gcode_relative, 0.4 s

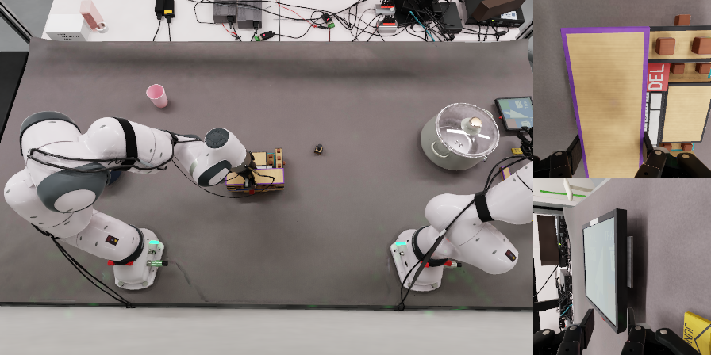R 467 -1020 59, 86 6 -50, -50 -3 -87, 39. L 255 85 96, 2 -26 -96, 100 4 1, 64. Camera -154 26 1214, 34 1 -94, 1 -100 -1

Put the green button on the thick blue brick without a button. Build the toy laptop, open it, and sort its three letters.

T1 G91 G1 X0.0 Y0.0 Z0.0 A0.0 B0.0 C0.0 S38.4
T2 G91 G1 X5.4 Y-3.2 Z-27.7 A-0.5 B-1.1 C0.1 S23.3
